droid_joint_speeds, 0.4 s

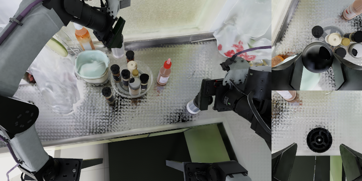R joints 8 54 48 -39 0 0, 260 -273 166, 71 10 -70, 14 -99 0, 86. L joints -22 119 127 -58 23 24, 453 73 231, 40 -58 -71, -81 -58 2, 54. Camera 65 -13 618, 42 1 -91, 3 -100 0

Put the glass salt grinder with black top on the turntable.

[-0.03, 0.05, -0.15, 0.20, -0.02, -0.02, 0.00, -0.03, -0.15, -0.43, 0.35, -0.13, -0.16, 0.55]
